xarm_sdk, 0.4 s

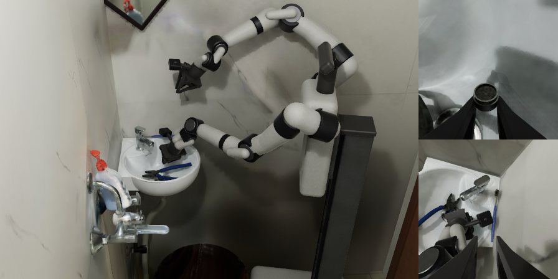R 520 -107 283, 64 0 -77, 32 -91 27, 19. L 586 -102 -66, 44 -22 -87, -72 -66 -20, 21. Camera 159 1513 1181, 12 -82 -56, -99 -15 0
right.set_servo_cartesian([520.0, -106.7, 282.7, 160.6, -35.7, 31.1])
right.set_gripper_position(177)
left.set_servo_cartesian([586.0, -102.1, -66.0, -167.0, -26.6, -53.4])
left.set_gripper_position(194)

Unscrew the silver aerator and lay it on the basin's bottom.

right.set_servo_cartesian([520.0, -106.7, 282.6, 160.6, -35.7, 31.1])
right.set_gripper_position(188)
left.set_servo_cartesian([588.6, -106.4, -70.4, -167.8, -27.4, -53.2])
left.set_gripper_position(0)
